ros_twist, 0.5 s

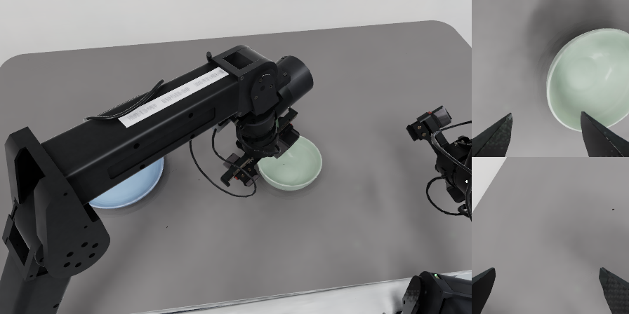R 262 -398 145, 77 -28 -58, -63 -52 -58, 89. L 284 -100 112, 13 -18 -98, 57 -79 22, 55. Camera -43 1 612, 58 -8 -81, -14 -99 0

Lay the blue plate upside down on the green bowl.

right_twist: {linear: {x: 0.000, y: 0.000, z: 0.000}, angular: {x: 0.00, y: 0.00, z: 0.00}}
right_gripper: {position: 0.090}
left_twist: {linear: {x: 0.007, y: 0.111, z: -0.004}, angular: {x: -0.07, y: -0.11, z: 0.22}}
left_gripper: {position: 0.055}
